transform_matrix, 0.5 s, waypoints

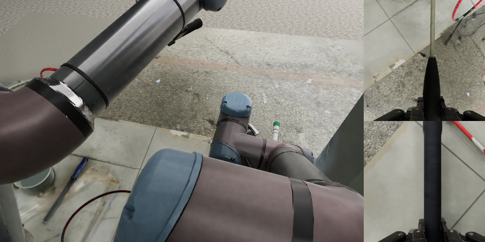R 491 -98 54, 1 -1 -100, -76 -65 0, 23. L 683 136 390, 20 12 -97, 58 79 21, 23. Camera 13 -71 835, 63 15 -76, 24 -97 0
right matrix: 0.654 -0.757 0.008 0.491 -0.757 -0.654 -0.012 -0.098 0.014 0.002 -1.000 0.054; gripper: 0.023
left matrix: -0.792 0.578 0.197 0.683 0.605 0.788 0.117 0.136 -0.088 0.212 -0.973 0.390; gripper: 0.023

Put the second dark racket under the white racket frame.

right matrix: 0.652 -0.758 0.008 0.501 -0.758 -0.652 -0.012 -0.089 0.014 0.002 -1.000 0.026; gripper: 0.000
left matrix: -0.791 0.578 0.199 0.683 0.605 0.788 0.116 0.136 -0.090 0.212 -0.973 0.390; gripper: 0.000
